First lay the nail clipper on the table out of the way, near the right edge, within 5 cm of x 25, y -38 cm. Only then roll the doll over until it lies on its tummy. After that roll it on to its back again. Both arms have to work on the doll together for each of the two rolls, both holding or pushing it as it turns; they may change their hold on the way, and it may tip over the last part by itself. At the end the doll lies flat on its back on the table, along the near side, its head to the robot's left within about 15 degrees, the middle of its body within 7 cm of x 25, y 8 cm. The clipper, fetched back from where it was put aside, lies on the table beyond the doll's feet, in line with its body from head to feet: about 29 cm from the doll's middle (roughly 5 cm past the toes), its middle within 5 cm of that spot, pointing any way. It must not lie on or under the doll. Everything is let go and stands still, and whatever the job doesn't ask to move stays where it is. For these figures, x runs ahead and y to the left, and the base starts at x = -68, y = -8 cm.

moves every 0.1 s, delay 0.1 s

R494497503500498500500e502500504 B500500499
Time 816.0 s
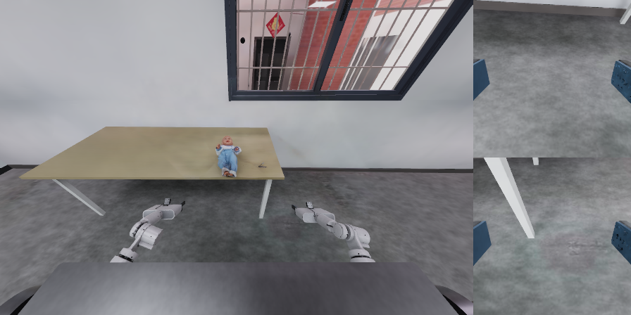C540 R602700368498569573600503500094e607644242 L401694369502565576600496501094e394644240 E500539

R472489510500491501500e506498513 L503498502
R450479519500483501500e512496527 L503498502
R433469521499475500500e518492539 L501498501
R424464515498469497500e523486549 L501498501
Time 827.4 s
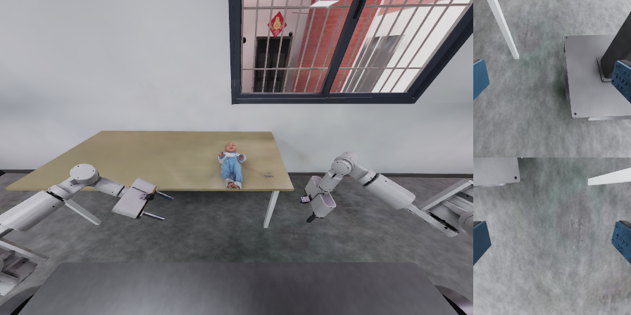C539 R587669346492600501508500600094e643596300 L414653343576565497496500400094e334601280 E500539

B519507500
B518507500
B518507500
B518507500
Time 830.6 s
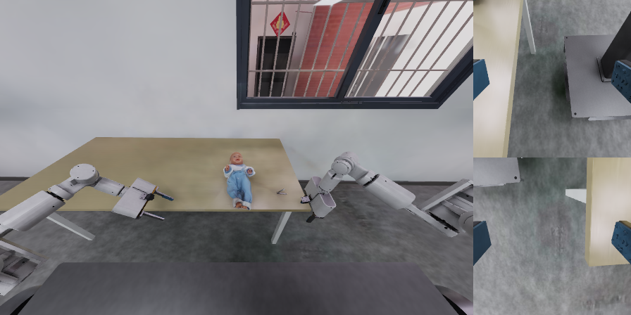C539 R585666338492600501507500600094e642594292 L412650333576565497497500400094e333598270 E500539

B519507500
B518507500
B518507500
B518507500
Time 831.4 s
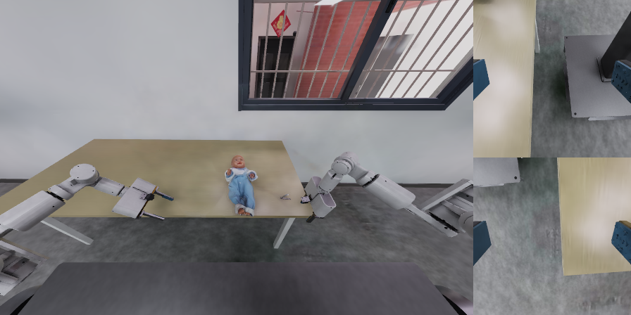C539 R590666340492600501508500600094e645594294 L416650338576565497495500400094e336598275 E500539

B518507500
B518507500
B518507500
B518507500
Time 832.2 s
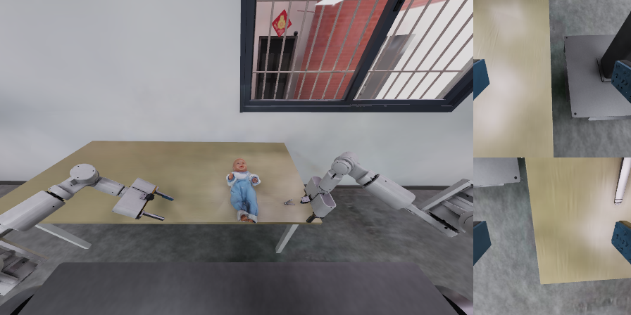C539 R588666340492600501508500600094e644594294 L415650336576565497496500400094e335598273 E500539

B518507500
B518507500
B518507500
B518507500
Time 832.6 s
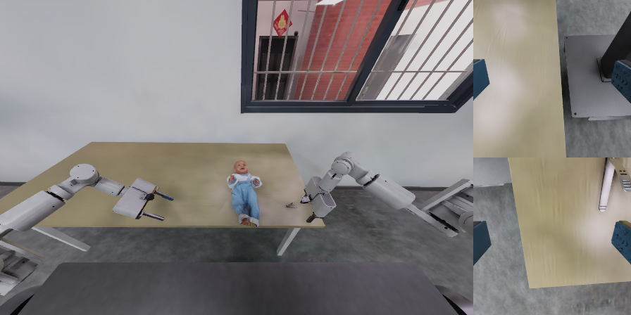C538 R590664344492600501506500600094e647592299 L416648338576565498498500400094e338596274 E500539

B518507500
B518507500
B518507500
B518507500
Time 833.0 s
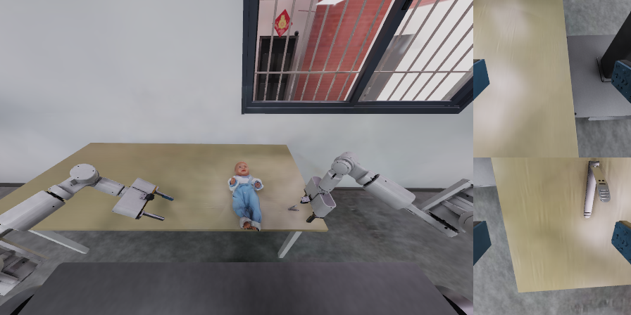C539 R589666344492600501506500600094e646594299 L416650337576565498498500400094e337598273 E500539

B518507500
B518507500
B518507500
B518507500
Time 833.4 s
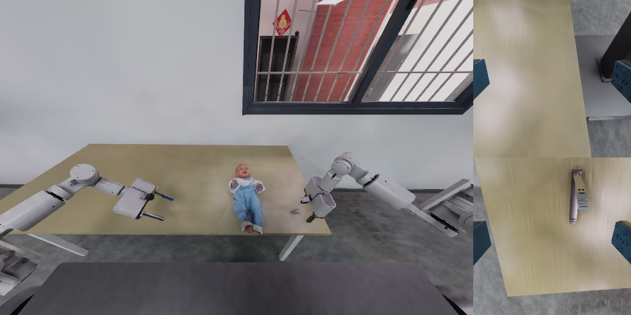C540 R591666343492600501508500600094e647593297 L417650339576565497496500400094e338598276 E500539

B518507500
B518507500
B518507500
B518507500
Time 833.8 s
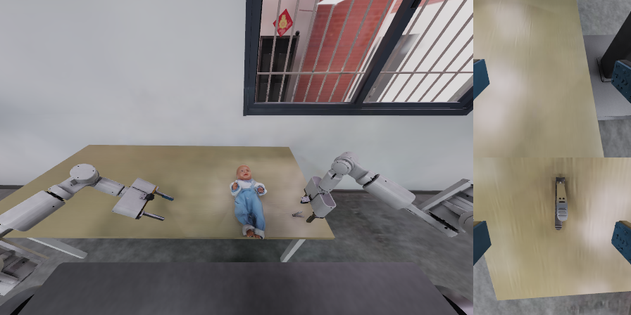C539 R593670342492600501508500600094e649597296 L419654338576565497496500400094e340602275 E500539

B518507500
B514506500
B509504500
B505503500
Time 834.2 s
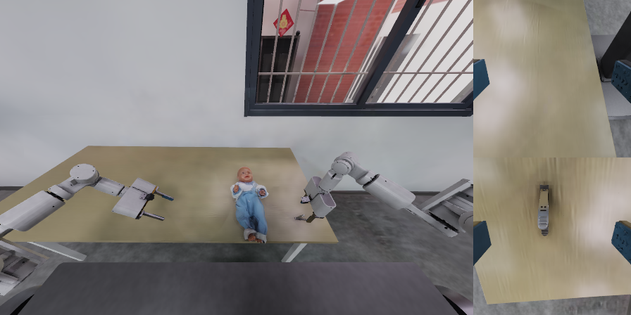C540 R590671339492600501508500600094e646599293 L416655336576565497496500400094e337603273 E500539

hold
hold
hold
hold
R499506498500500500460
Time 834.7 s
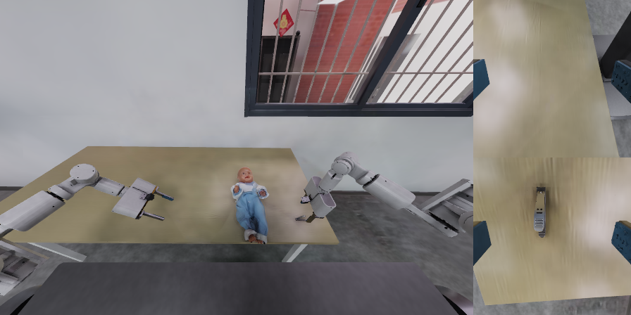C540 R589670335492600501509500600094e645598289 L415654333576565497495500400094e335602271 E500539

R498511497500500500460
R498513496500500500461
R498511496500501500475
R498510496500501500488
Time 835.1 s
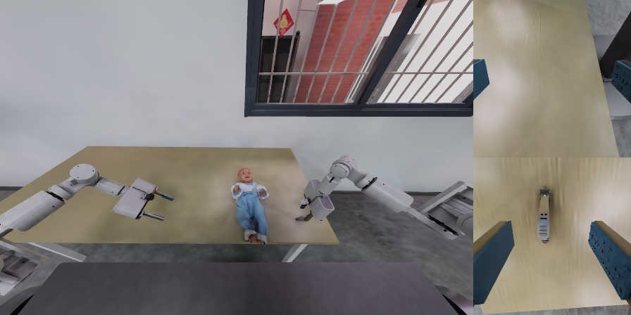C540 R588674334492600501509500600052e645600288 L415654333576565497495500400094e335602271 E500539

R498509497
R498507498
R499506499
R500507500
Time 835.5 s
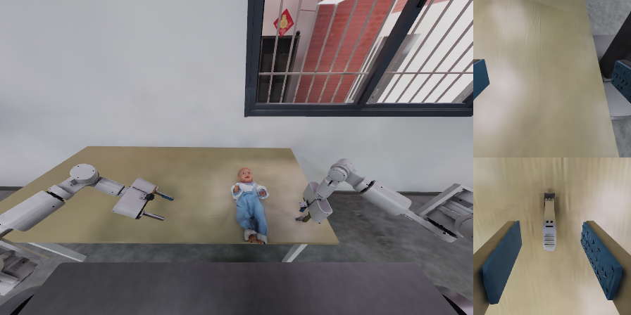C540 R587678333492600501509500600046e644602287 L415654333576565497495500400094e335602271 E500539

R500507500
R500506500
R500506500
R500505500
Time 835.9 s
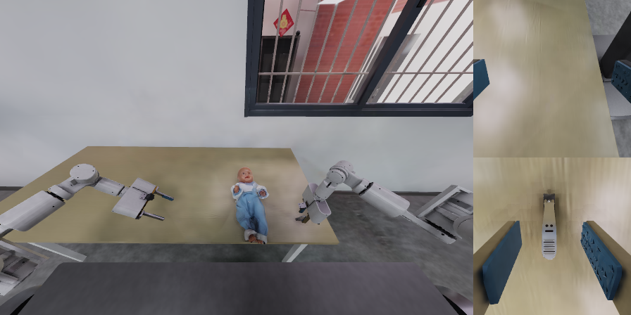C540 R587680333492600501509500600046e644603286 L415654333576565497495500400094e335602271 E500539

R500504499
R500504499
R500504500
R500503500
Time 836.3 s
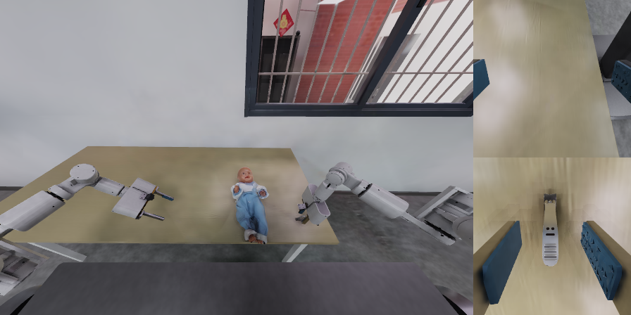C540 R587682333492600501509500600046e644604286 L415654333576565497495500400094e335602271 E500539

R500503500
R500503500
R500503500
R500503500
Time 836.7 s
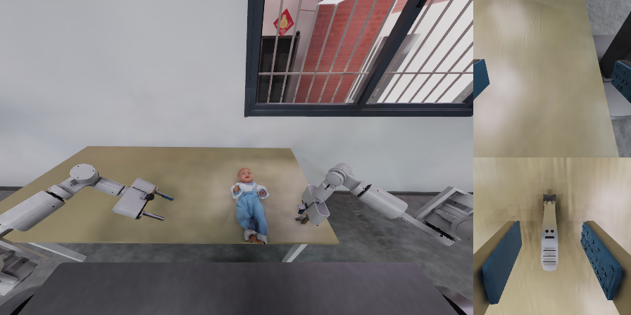C540 R587683333492600501509500600046e644604286 L415654333576565497495500400094e335602271 E500539

R500503500
R500502500
R500502500
R500503500
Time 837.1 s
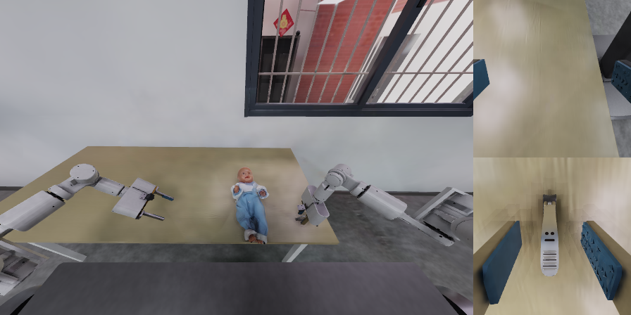C540 R587684333492600501509500600046e643605286 L415654333576565497495500400094e335602271 E500539

R500503500
R500503500
R500502500
hold
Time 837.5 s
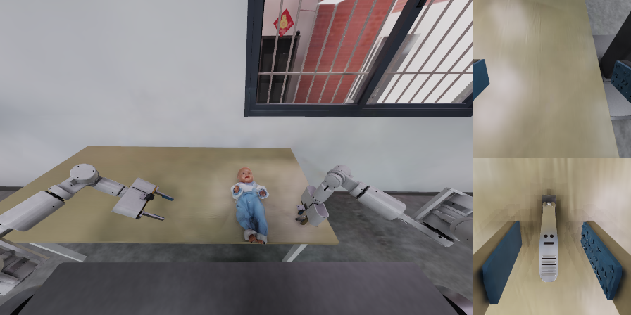C540 R587686333492600501509500600046e643605285 L415654333576565497495500400094e335602271 E500539

hold
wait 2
R500500500500500500460
R500500500500500500460
R500500500500500500464
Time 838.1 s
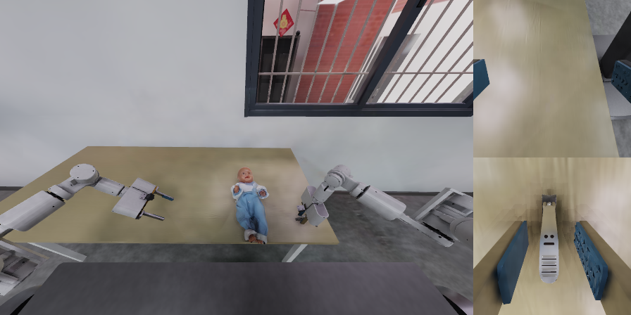C540 R587686333492600501509500600029e643605285 L415654333576565497495500400094e335602271 E500539

R500500500500500500478
R500500500500500500491
R500500500500500500492
R500500500500500500492
R500500500500500500492
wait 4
R510487502
R520474504
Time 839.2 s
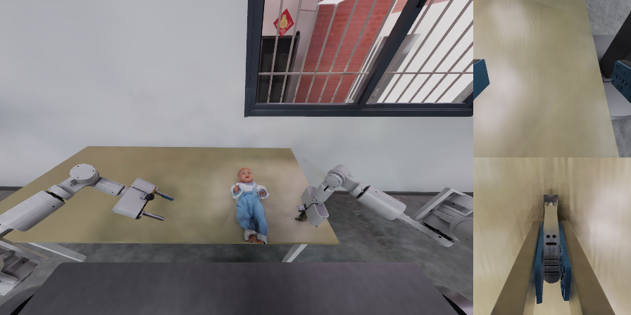C540 R588685332492600501509500600008e644604285 L415654333576565497495500400094e335602271 E500539

R529471506
R533474507
R534475508
R534475507
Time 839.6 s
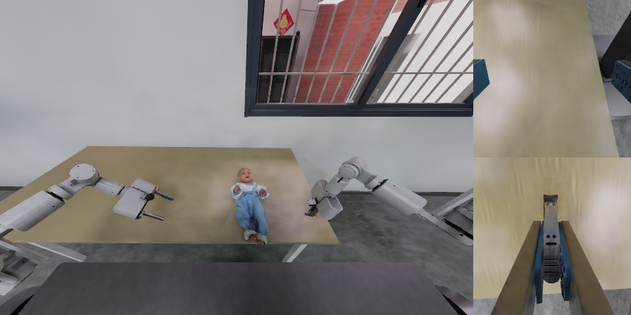C540 R600674335492600501509500600008e651598284 L415654333576565497495500400094e335602271 E500539

R520485504
R506496501
hold
hold
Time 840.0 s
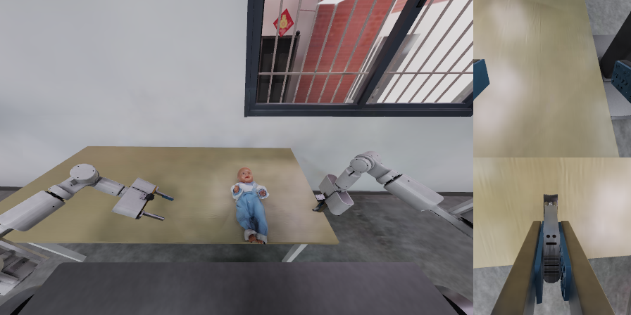C540 R607669336492600501509500600008e655593283 L415654333576565497495500400094e335602271 E500539

hold
B505501500
B510501500
B515501500
B518502500
B519502500
B519502500
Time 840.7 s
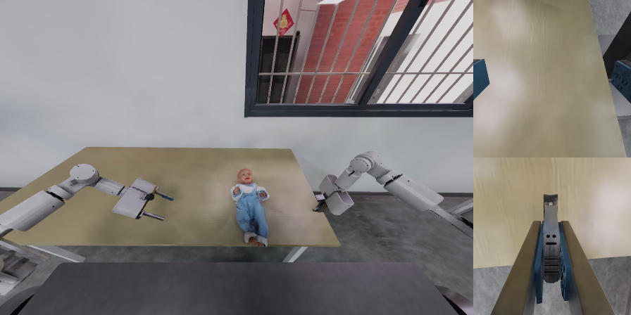C539 R607668342492600501509500600008e656592289 L416653337576565497496500400094e336601275 E500539

B519502500
B519502500
B519502500
B519503500
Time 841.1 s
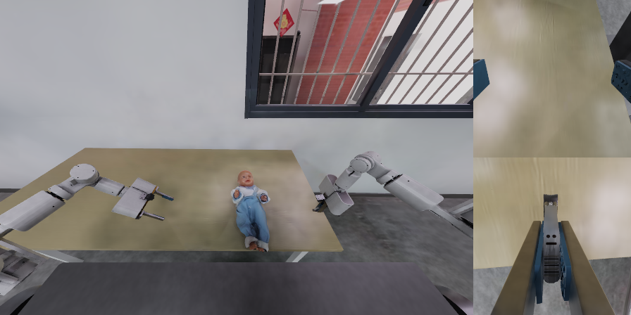C540 R607665343492600501507500600008e656590290 L416650335576565498497500400094e337599272 E500539

B519503500
B519503500
B520502500
B520502500
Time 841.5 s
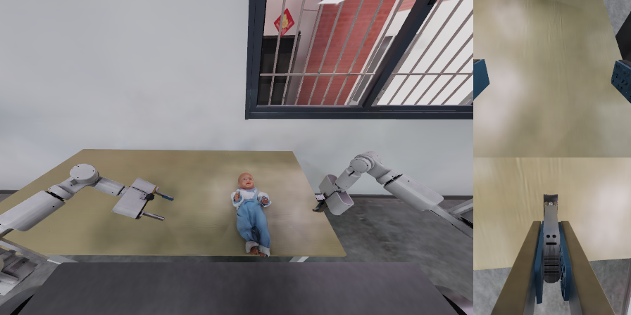C540 R607668340492600501508500600008e656592287 L416653335576565497496500400094e336601272 E500539

B520502500
B519502500
B519502500
B519502500
